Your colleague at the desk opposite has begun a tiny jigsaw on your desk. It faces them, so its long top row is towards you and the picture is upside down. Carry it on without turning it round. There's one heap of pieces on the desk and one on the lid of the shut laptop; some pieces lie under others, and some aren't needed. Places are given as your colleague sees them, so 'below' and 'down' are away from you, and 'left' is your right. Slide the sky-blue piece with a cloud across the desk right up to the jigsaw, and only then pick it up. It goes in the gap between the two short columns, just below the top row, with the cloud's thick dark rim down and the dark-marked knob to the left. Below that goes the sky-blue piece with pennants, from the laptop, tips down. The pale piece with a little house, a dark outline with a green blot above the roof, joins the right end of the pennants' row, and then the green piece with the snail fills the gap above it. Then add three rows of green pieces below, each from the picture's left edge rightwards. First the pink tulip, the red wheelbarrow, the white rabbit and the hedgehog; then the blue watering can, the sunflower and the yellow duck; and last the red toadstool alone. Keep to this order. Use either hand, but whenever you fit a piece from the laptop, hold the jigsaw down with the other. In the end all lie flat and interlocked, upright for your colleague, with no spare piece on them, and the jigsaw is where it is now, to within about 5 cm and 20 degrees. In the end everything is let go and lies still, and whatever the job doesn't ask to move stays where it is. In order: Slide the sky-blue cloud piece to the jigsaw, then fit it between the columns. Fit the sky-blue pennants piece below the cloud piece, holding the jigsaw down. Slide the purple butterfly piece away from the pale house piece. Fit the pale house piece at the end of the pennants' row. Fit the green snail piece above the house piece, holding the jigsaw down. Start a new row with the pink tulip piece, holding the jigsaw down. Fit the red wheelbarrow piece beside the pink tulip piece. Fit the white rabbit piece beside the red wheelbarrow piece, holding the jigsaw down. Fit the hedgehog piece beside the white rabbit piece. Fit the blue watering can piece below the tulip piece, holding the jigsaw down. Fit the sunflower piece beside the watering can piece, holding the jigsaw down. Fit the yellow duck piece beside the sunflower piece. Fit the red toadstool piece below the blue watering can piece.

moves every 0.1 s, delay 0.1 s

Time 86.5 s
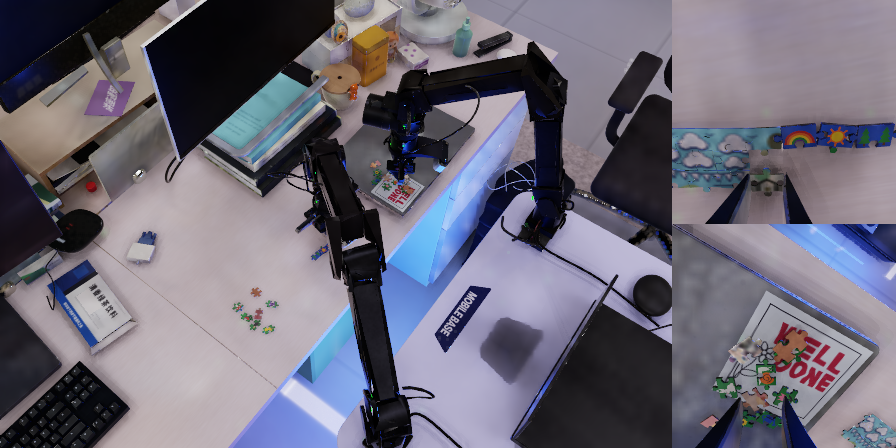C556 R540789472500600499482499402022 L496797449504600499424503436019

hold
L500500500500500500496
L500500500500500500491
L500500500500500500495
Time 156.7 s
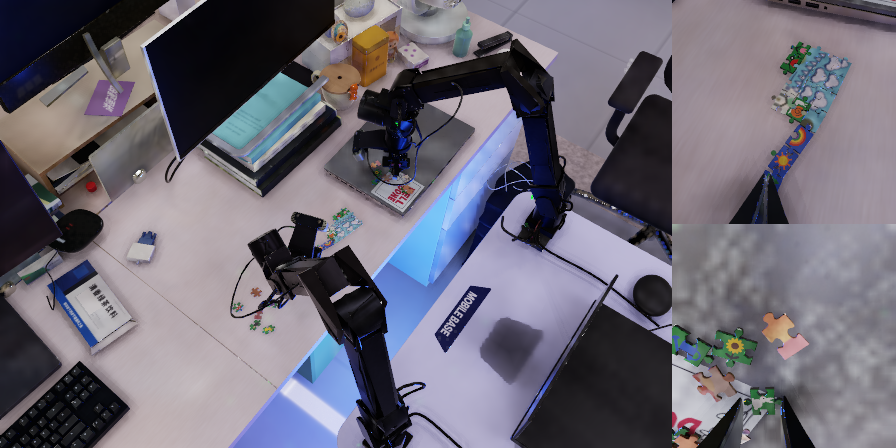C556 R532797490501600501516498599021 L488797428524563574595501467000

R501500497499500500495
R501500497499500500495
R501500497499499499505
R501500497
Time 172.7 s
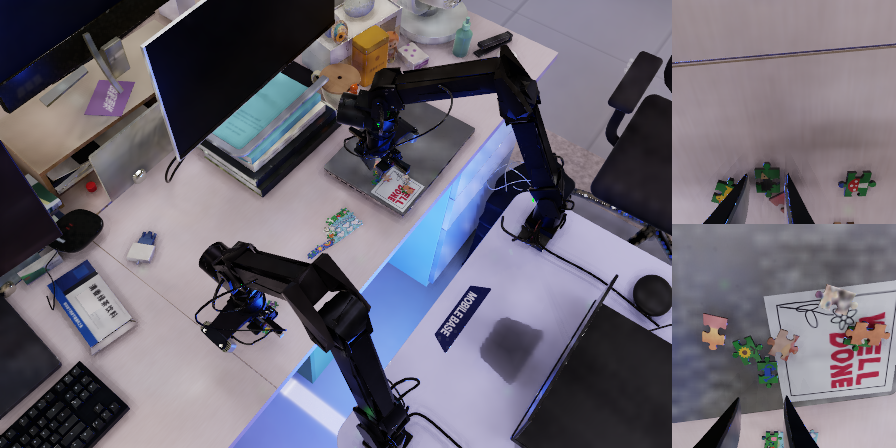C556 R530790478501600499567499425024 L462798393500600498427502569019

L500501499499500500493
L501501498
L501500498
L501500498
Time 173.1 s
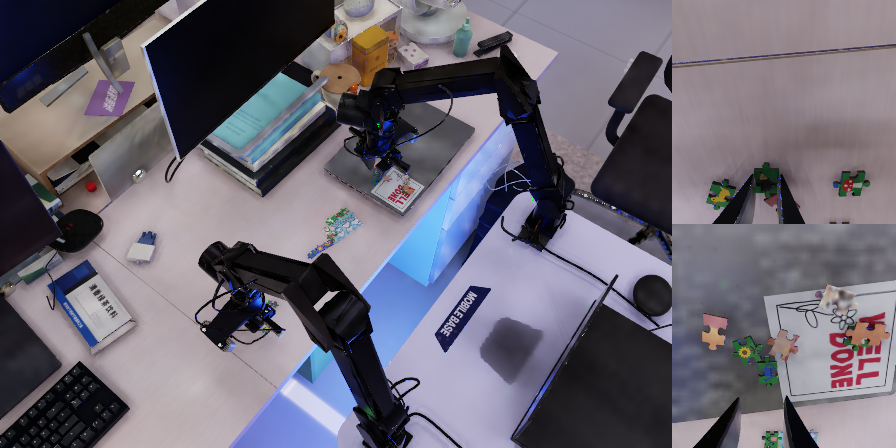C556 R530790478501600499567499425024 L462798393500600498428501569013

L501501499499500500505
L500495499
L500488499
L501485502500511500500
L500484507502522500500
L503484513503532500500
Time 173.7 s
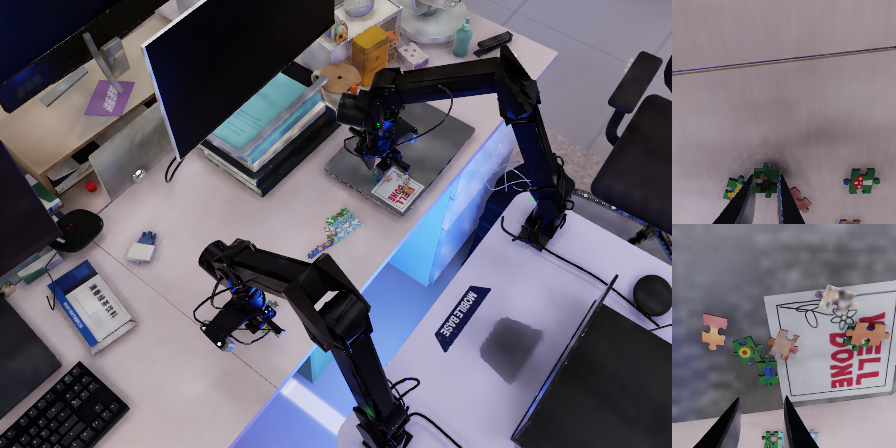C556 R530790478501600499567499425024 L462796391501600494432505574013

L507485518503538500500
L512486526503544500500
L515488531503547500500
L519490538502551499500
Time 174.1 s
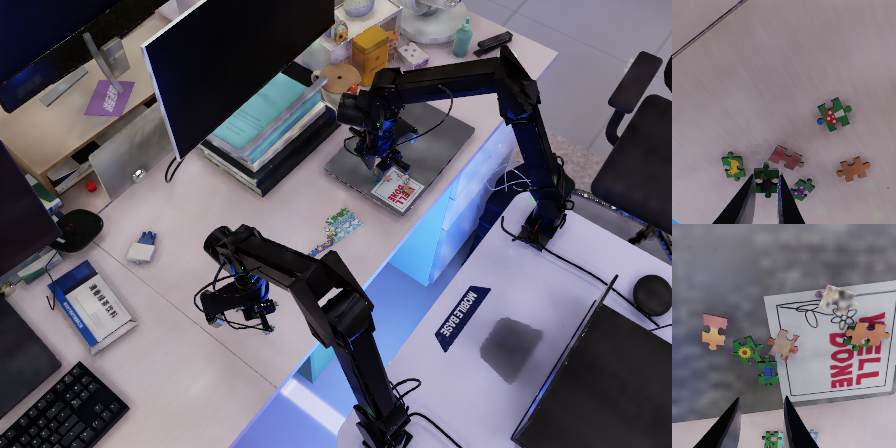C556 R530790478501600499567499425024 L466792396500600495473505596013

L522492541502553499500
L525492546502556499500
L527493548502558499500
L528494551502559499500
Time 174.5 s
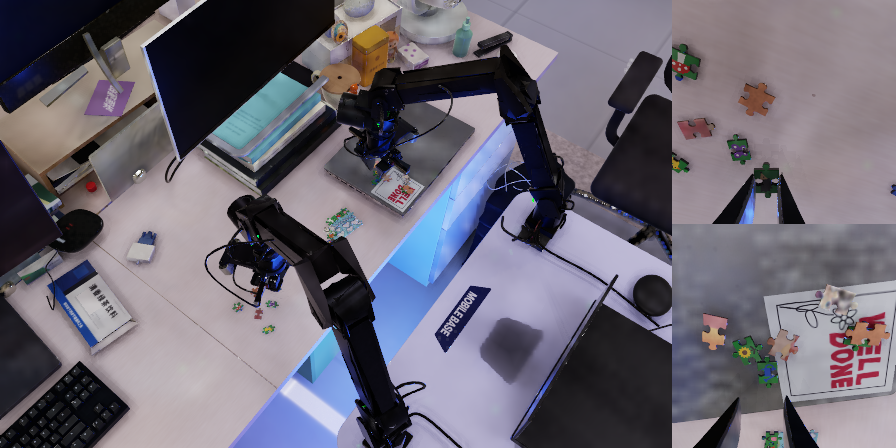C556 R530790478501600499567499425024 L474791410499600496539504592013

L529495552502559500500
L529495551502559500500
L529496550502558499500
L526497546501557499500
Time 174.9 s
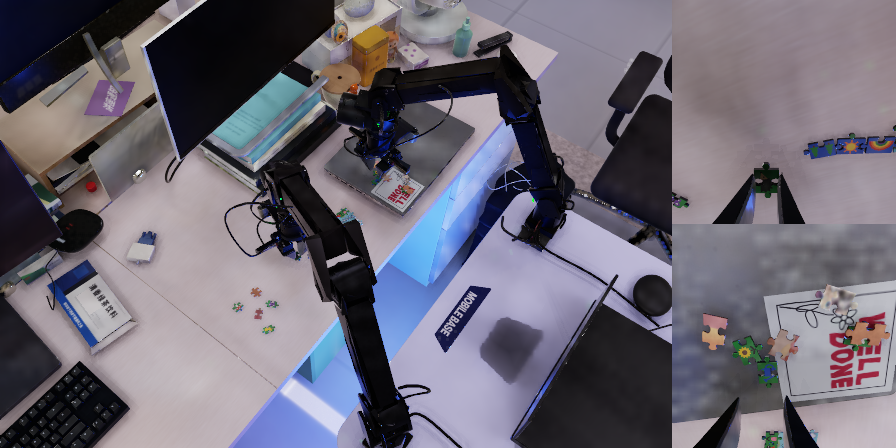C556 R530790478501600499567499425024 L483791427498600497591503542013

L525498542501556499500
L522498536502553499500
L520498532502551499500
L516499526502547499500
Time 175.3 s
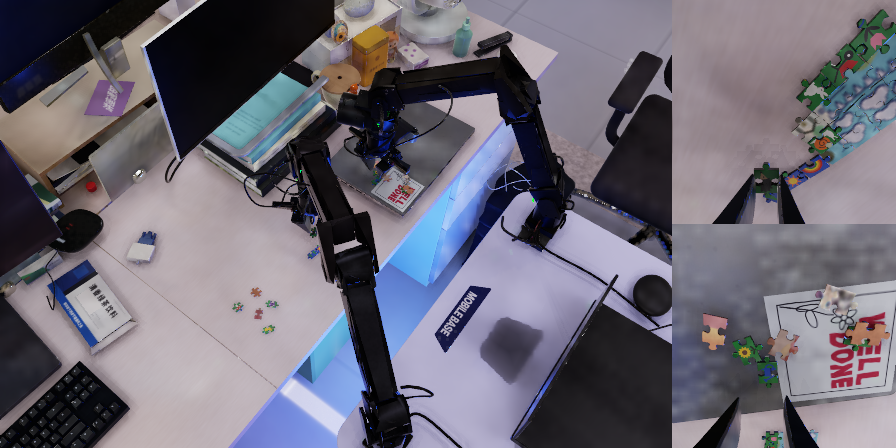C556 R530790478501600499567499425024 L490792442498600498597502476013

L513500521502544499500
L509501514502538498500
L506501510503534498500
L505499505503521498500
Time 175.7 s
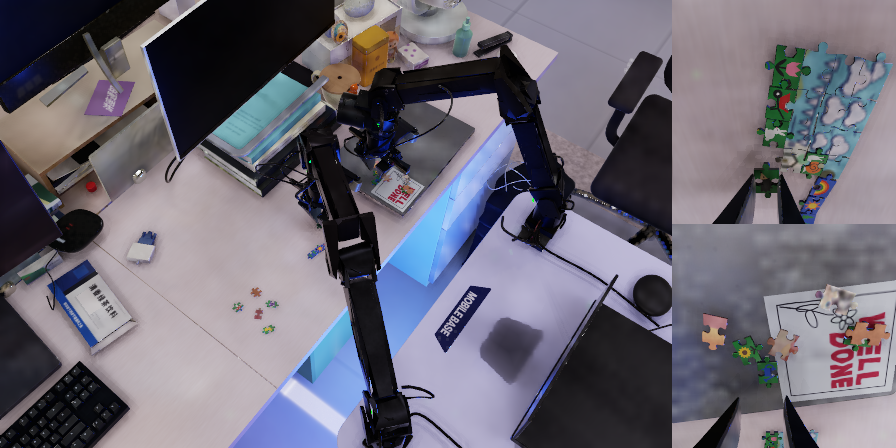C556 R530790478501600499567499425024 L492795448498600498573500432013

L505499504503510498500
L505495505504503498500
L504491507505501499500
L504491507504501499500
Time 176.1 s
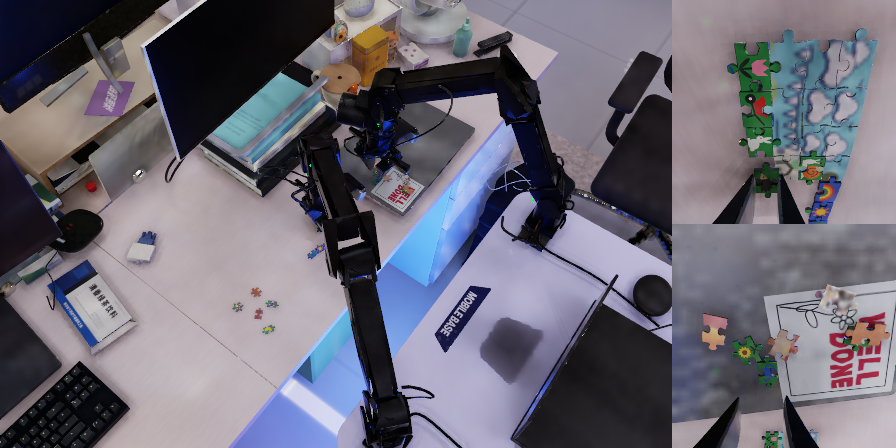C556 R530790478501600499567499425024 L492797447499600497564499423013

L504491507504501498500
L504491506504501498500
L504492506504500498500
L503493505504500498500
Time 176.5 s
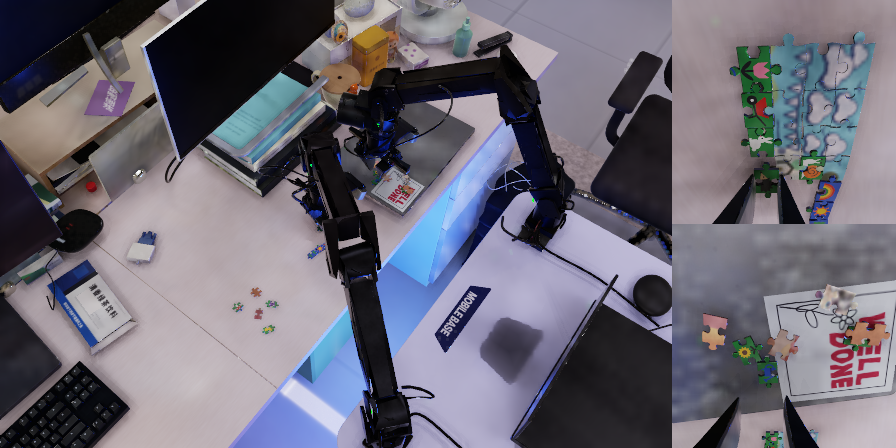C556 R530790478501600499567499425024 L492796448499600498563499423013

L503494504
L502497502
hold
hold
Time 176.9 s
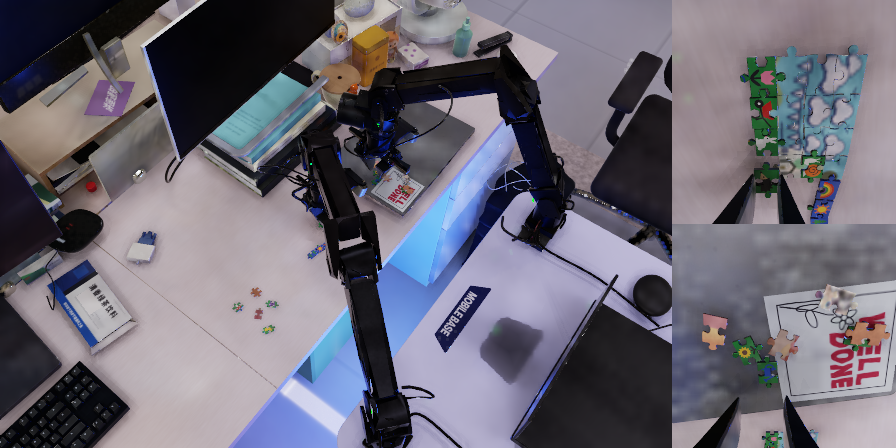C556 R530790478501600499567499425024 L493795449500600501563501423013

hold
L501502501500501500507
L502504501
L502504501
L501503500
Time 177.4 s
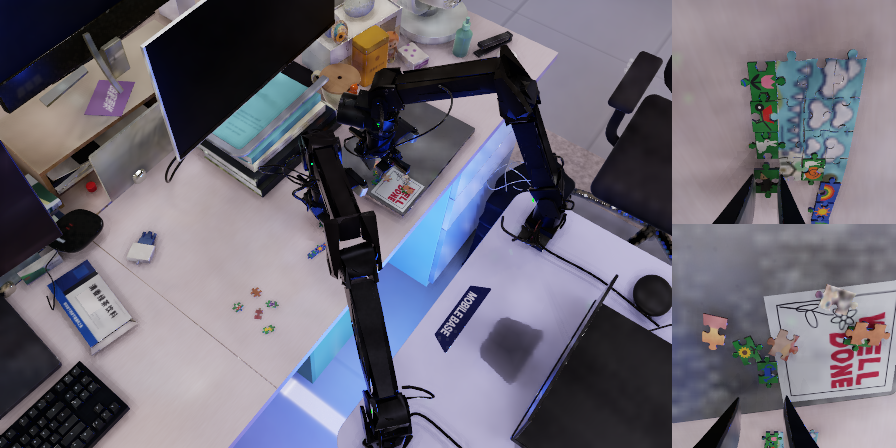C556 R530790478501600499567499425024 L493795449500600502563501422013

L500503499
L500504499
L499503500
L499502500
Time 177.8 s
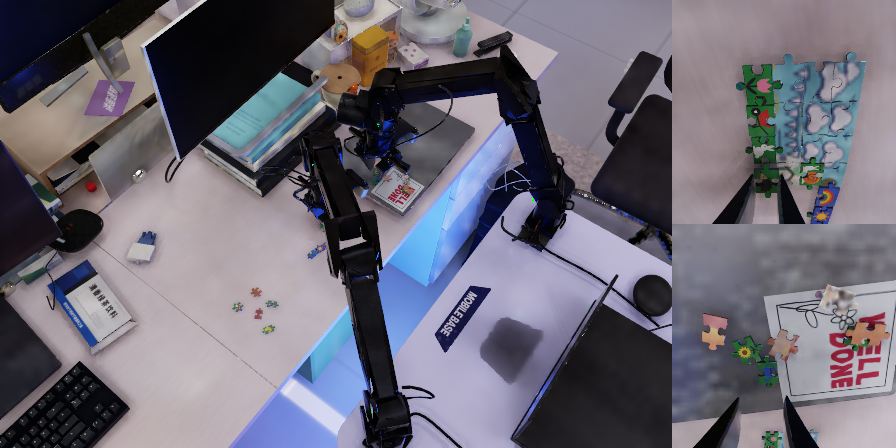C556 R530790478501600499567499425024 L494796449501600501563501422013

hold
L499502500
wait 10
L500500499
L498500499
hold
hold
L500501500
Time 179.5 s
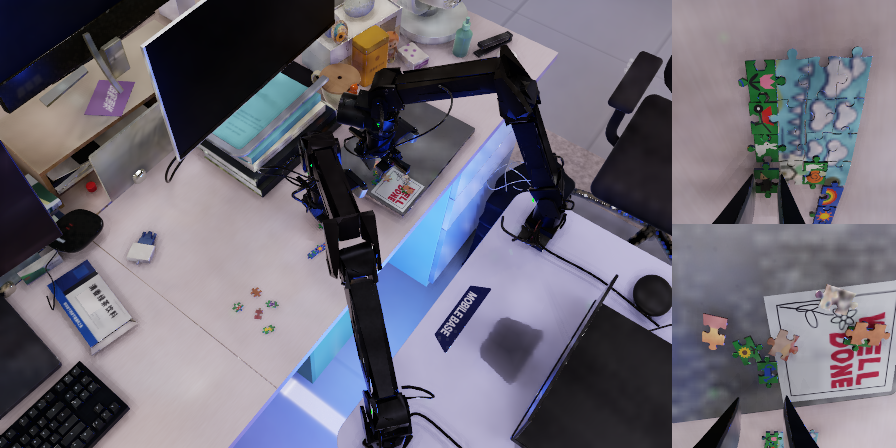C556 R530790478501600499567499425024 L493796449501600501563501422014

L501502500
hold
hold
hold
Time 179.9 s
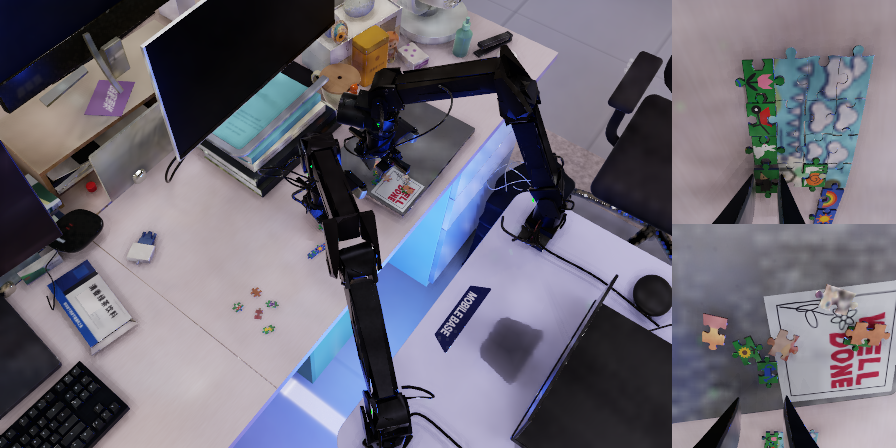C556 R530790478501600499567499425024 L493797449501600501563500422014

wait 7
L500498500
L500496500
L500497500
L500497500
L499498500
L499498500
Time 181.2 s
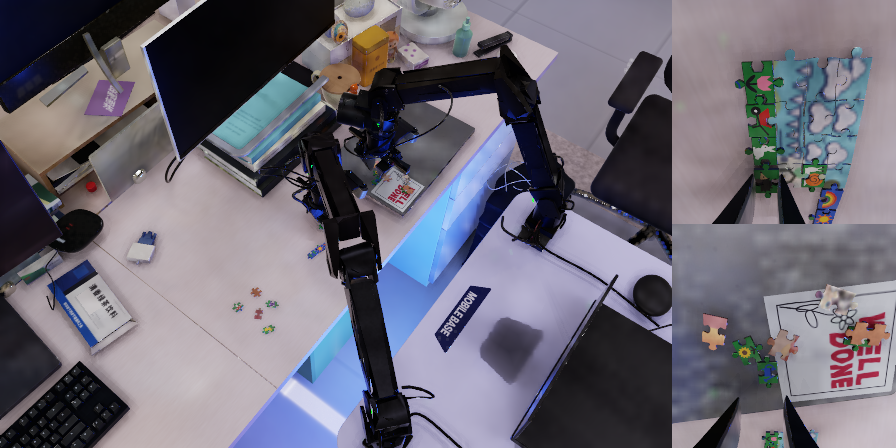C556 R530790478501600499567499425024 L493797449501600501563500422014

L500498500
L500498500
L499498500
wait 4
L500500500500501500500
L500501501
hold
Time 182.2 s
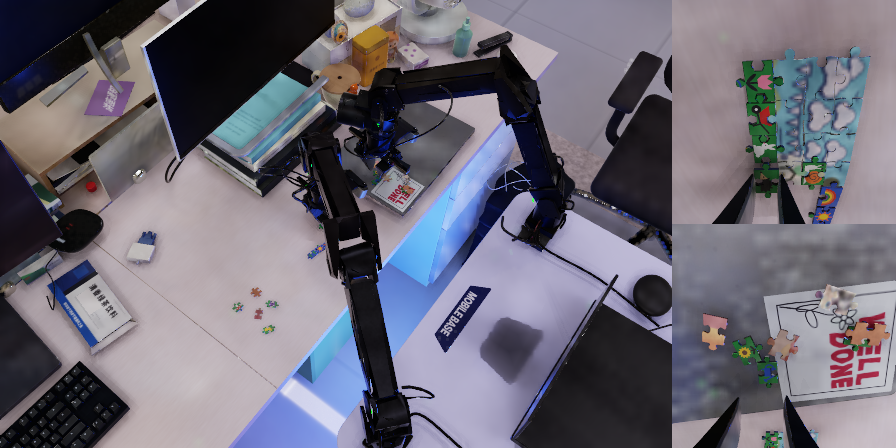C556 R530790478501600499567499425024 L493796449501600501562501422014

hold
L501502499
L501502499
L501502499
L501502499
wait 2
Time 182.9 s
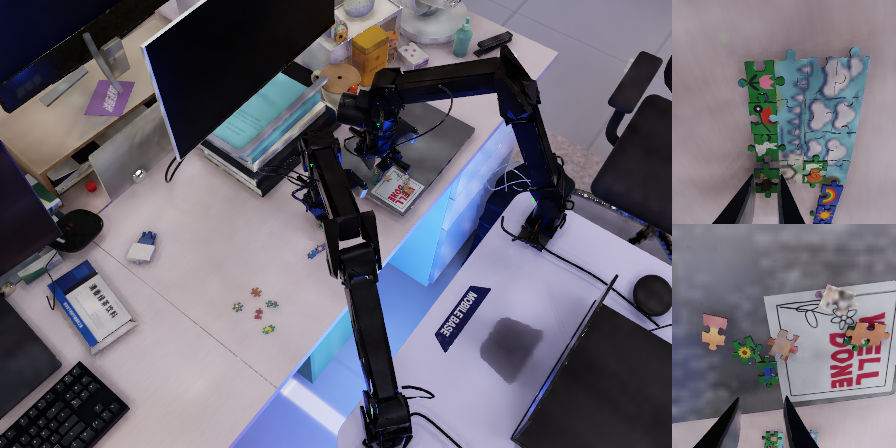C556 R530790478501600499567499425024 L493796449501600501562501422014

hold
hold
L500501501500500500514
hold
L500500501500500500496
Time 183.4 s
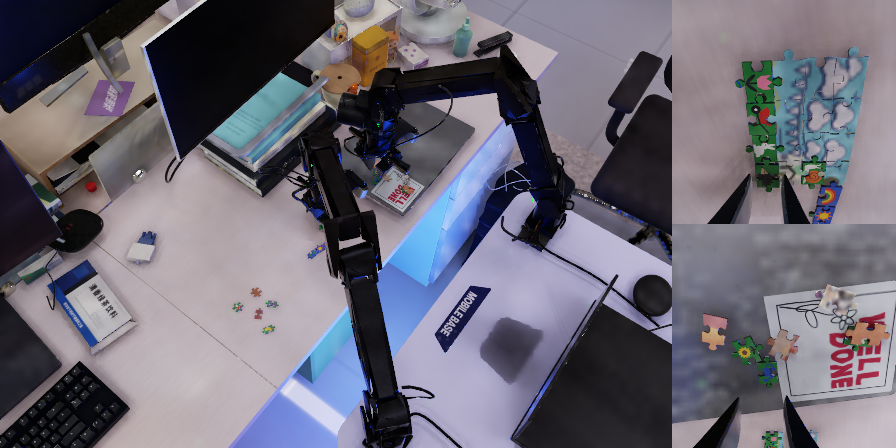C556 R530790478501600499567499425024 L493796449501600501562501422021

L500501500500500500491
L500501500500500500495
hold
hold
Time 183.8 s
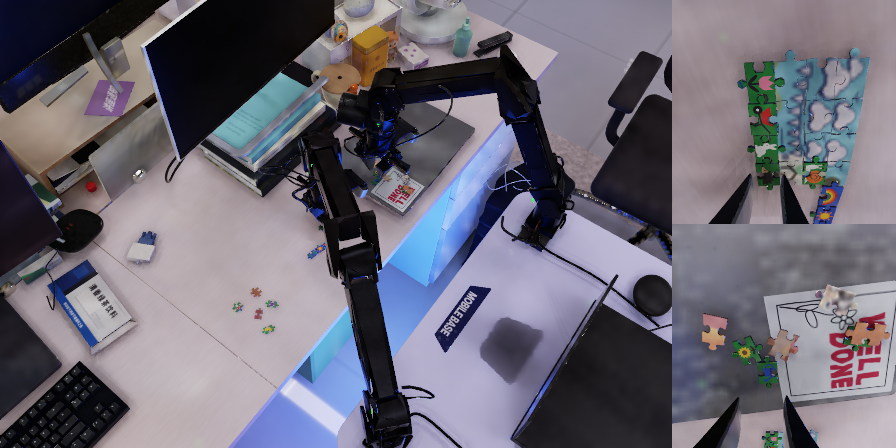C556 R530790478501600499567499425024 L493796449501600501562501422017

hold
L500496500
L500492500
L500493499
L500497499
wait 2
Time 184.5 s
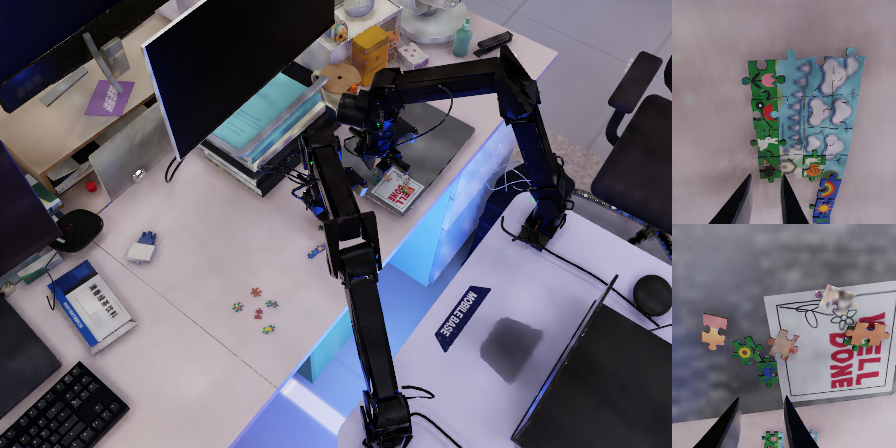C556 R530790478501600499567499425024 L493794449500600502562501422017

hold
R500501500 L499496495505496494483
R500501500 L497493491510491488483
R499511499 L492490484523482479494
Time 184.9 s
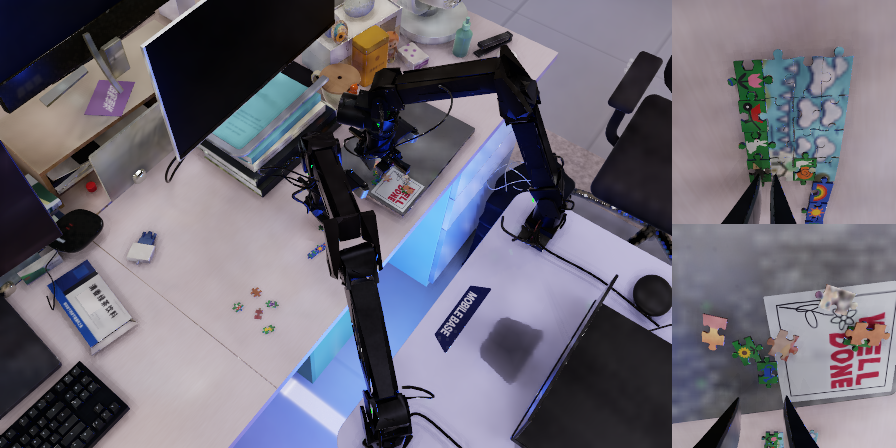C556 R530790478501600499567498425024 L494795447505600503563499422003

R499520500 L486489479533474474500
R499516500 L485491478541471473500
R498506500 L486493481544471476500
L491494491538478483500
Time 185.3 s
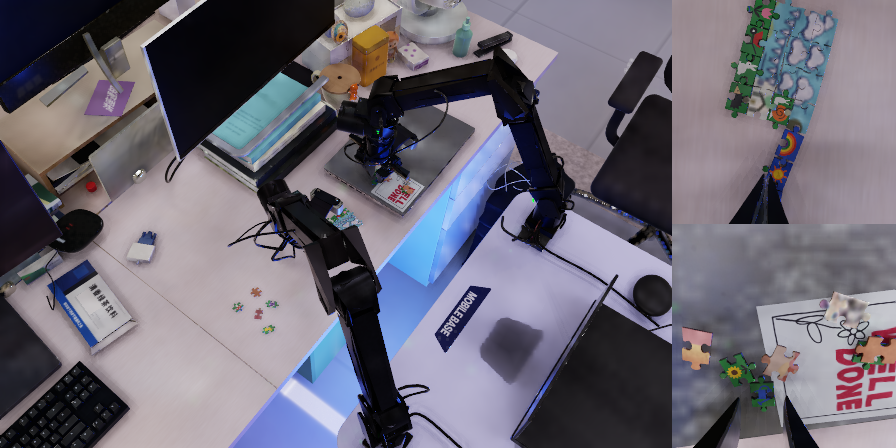C556 R530795478501600498567498425024 L489796431526586543585500448000

L492493499531484489500
L495491506519492495500
L497490507510497498500
L499491506505500499500
